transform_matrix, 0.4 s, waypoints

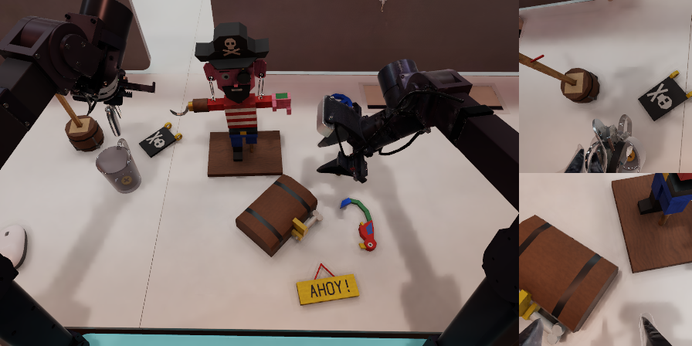R 363 -128 158, 5 69 -72, 99 -12 -4, 59. L 426 281 263, 56 39 -73, 18 -92 -35, 4. Camera -21 -14 690, 54 2 -84, 2 -100 -1
right matrix: 0.111 0.992 0.055 0.363 0.715 -0.118 0.690 -0.128 0.691 -0.037 -0.722 0.158; gripper: 0.059
left matrix: 0.811 0.183 0.555 0.426 -0.062 -0.918 0.393 0.281 0.581 -0.353 -0.733 0.263; gripper: 0.004

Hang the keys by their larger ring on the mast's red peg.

right matrix: 0.068 0.997 0.023 0.315 0.802 -0.068 0.593 -0.141 0.593 -0.023 -0.805 0.136; gripper: 0.060
left matrix: 0.826 0.149 0.544 0.464 -0.125 -0.892 0.434 0.318 0.550 -0.426 -0.719 0.254; gripper: 0.000
